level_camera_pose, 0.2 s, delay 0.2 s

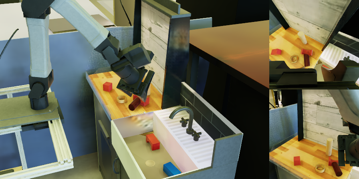R 8 596 1034, 41 72 56, 80 1 -60, 61. Camera 761, 0 48 88, 100 0 0
R502649509541572556580501440061

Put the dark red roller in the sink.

R495649515534571561586502449060
